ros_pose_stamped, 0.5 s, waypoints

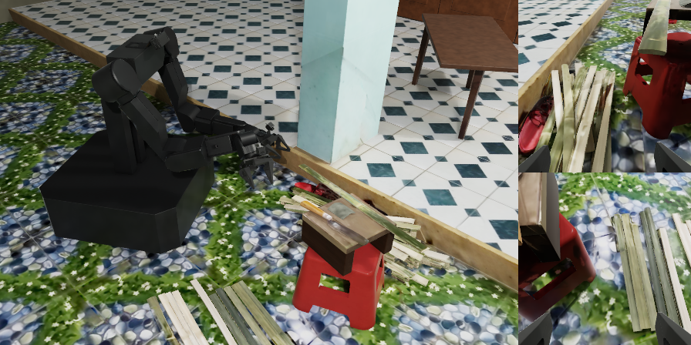R 659 -271 438, 49 -61 -62, -77 -63 1, 69. L 669 94 344, 90 -39 -18, -39 -92 0, 69. Base. Camera 951 -1597 1412, -18 80 -56, 97 22 0
right_pose: {position: {x: 0.6586, y: -0.2712, z: 0.4381}, orientation: {x: 0.814, y: -0.383, z: 0.391, w: 0.192}}
right_gripper: {position: 0.0689}
left_pose: {position: {x: 0.6694, y: 0.0936, z: 0.3437}, orientation: {x: 0.752, y: -0.153, z: 0.628, w: 0.130}}
left_gripper: {position: 0.0693}
base: {forward: 0.0000, left: 0.0000, turn_left: 0.000}

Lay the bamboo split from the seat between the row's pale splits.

right_pose: {position: {x: 0.6584, y: -0.2714, z: 0.4380}, orientation: {x: 0.814, y: -0.383, z: 0.391, w: 0.192}}
right_gripper: {position: 0.0703}
left_pose: {position: {x: 0.6693, y: 0.0938, z: 0.3434}, orientation: {x: 0.752, y: -0.153, z: 0.628, w: 0.129}}
left_gripper: {position: 0.0703}
base: {forward: 0.0245, left: 0.0036, turn_left: 0.013}
